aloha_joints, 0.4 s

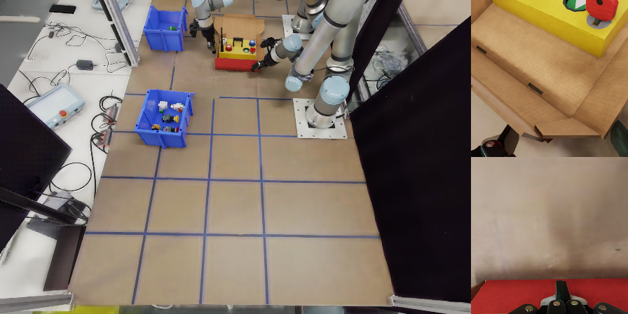R joints 105 -56 87 -111 -87 18, 565 -64 48, -20 1 -98, -4 -100 0, 0. L joints -112 -104 -154 21 80 33, 309 51 37, 43 -36 -83, -81 -56 -18, 88. Camera 465 1133 1020, -3 -46 -89, -100 -1 3
[-1.961, -1.807, -2.696, 0.360, 1.401, 0.580, 1.00, 1.839, -0.980, 1.514, -1.929, -1.517, 0.312, 0.00]

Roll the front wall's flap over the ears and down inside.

[-2.006, -1.751, -2.547, 0.060, 1.456, 0.544, 1.00, 1.839, -0.980, 1.514, -1.929, -1.517, 0.312, 0.00]
